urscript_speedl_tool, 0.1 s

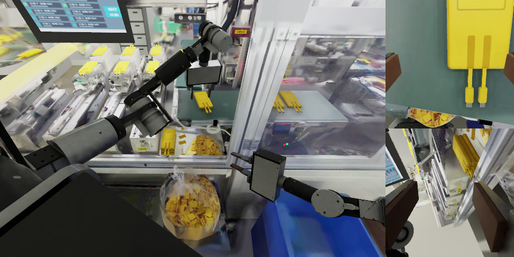R 155 529 415, -67 29 69, 3 93 -36, 40. L 38 455 729, -3 98 17, 98 0 20, 74. Base. Head 32 42. Camera 729, 1 67 74, 100 -1 0

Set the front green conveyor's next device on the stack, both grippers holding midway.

speedl(in_tool([0.000, 0.000, 0.000, 0.00, 0.00, 0.00]), a=5) # right
rq_move(116) # right
speedl(in_tool([0.023, 0.105, 0.030, 0.01, -0.02, -0.01]), a=5) # left
rq_move(0) # left
set_base([0.000, 0.000, 0.00])
set_head([0.00, 0.00])
